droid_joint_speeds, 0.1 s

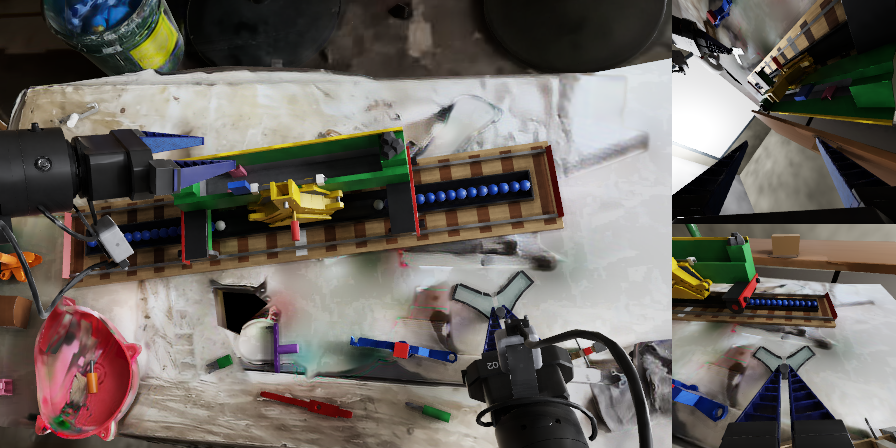R joints 24 -33 24 -89 147 14 79, 252 -270 21, 85 19 -49, 22 -98 0, 11. L joints -35 57 -48 -95 -72 -31 108, 411 65 194, 26 -76 -59, 53 62 -57, 102. Camera 142 -205 855, 26 17 -95, 3 -99 -17

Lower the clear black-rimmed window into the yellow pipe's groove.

[0.30, -0.04, -0.23, -0.59, -0.03, -0.35, -0.11, 1.00, 0.00, 0.00, 0.00, 0.00, 0.00, 0.00, 0.00, 0.00]
